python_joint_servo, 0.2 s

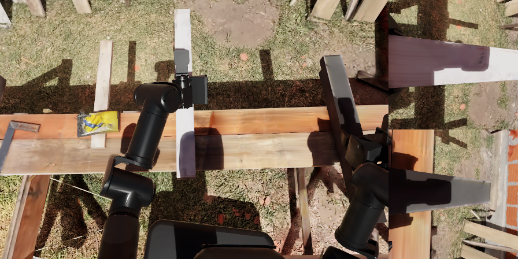R joints -6 -19 -24 -119 31 76 63, 474 -477 89, 76 3 -65, 5 -100 1, 105. L joints -57 2 -29 -47 62 61 45, 676 88 21, 55 1 -83, 1 -100 0, 63. Camera 159 60 1014, 33 -1 -94, -2 -100 0
right.servo_j([-0.102, -0.337, -0.427, -2.078, 0.535, 1.330, 1.096])
right.gripper.move(0.105)
left.servo_j([-0.996, 0.035, -0.501, -0.828, 1.079, 1.060, 0.777])
left.gripper.move(0.063)

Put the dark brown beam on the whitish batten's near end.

right.servo_j([-0.101, -0.311, -0.427, -2.025, 0.527, 1.283, 1.069])
left.gripper.move(0.022)
